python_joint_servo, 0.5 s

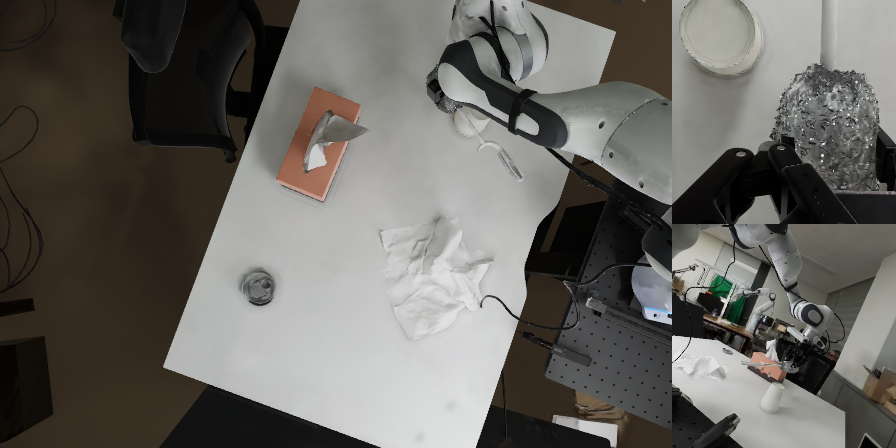R joints 6 42 -31 -93 36 118 -13, 627 -180 182, -7 20 -98, 46 87 15, 50. Camera 708 237 1269, 2 -5 -100, -91 -41 0
arm.servo_j([0.106, 0.724, -0.535, -1.627, 0.629, 2.058, -0.226])
arm.gripper.move(0.050)

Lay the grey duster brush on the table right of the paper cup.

arm.servo_j([-0.179, 0.939, -0.447, -1.333, 0.481, 1.951, -0.672])
arm.gripper.move(0.009)
